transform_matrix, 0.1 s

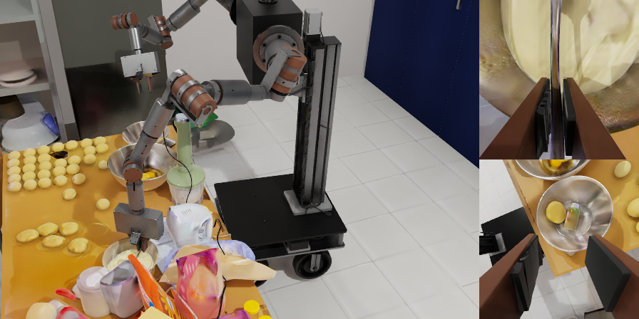R 544 -150 249, -6 42 -91, 93 -29 -20, 36. L 622 595 75, 1 0 -100, 87 -49 0, 9. Base. Head 18 54. Camera 587 1908 1282, -17 -81 -56, -98 21 0
right matrix: 0.351 0.934 -0.064 0.544 0.859 -0.294 0.418 -0.150 0.372 -0.202 -0.906 0.249; gripper: 0.036
left matrix: 0.485 0.874 0.007 0.622 0.874 -0.485 0.004 0.595 0.007 0.004 -1.000 0.075; gripper: 0.009
base: 0.000 0.000 0.000
head: 0.314 0.944

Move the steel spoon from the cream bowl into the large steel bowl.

right matrix: 0.353 0.933 -0.065 0.544 0.859 -0.296 0.419 -0.150 0.371 -0.203 -0.906 0.249
left matrix: 0.486 0.874 0.007 0.623 0.874 -0.486 0.005 0.595 0.008 0.004 -1.000 0.085; gripper: 0.000
